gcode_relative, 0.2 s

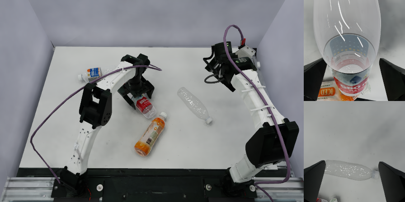R 400 -282 225, 58 -37 -72, -68 -71 -18, 92. L 397 63 32, 0 0 -100, 63 -77 0, 92. Camera -157 9 958, 51 0 -86, 0 -100 0

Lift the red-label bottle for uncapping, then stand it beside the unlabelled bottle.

T1 G91 G1 X-6.1 Y8.5 Z-0.8 A3.8 B1.2 C-0.3 S91.6
T2 G91 G1 X-0.8 Y0.2 Z-0.4 A0.1 B0.3 C0.2 S71.3
